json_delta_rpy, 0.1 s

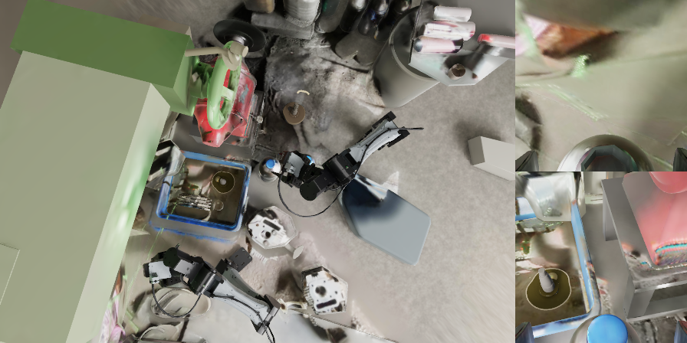R 162 7 344, 79 36 -50, 43 -90 2, 63. L 178 542 288, 47 69 -55, 84 -55 1, 62. Camera 70 182 1502, 10 -9 -99, -66 -75 0

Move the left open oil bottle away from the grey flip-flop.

{"left": {"position": {"x": 0.8, "y": 1.2, "z": -1.3}, "rotation": {"roll": -0.1, "pitch": 0.1, "yaw": 0.1}}}
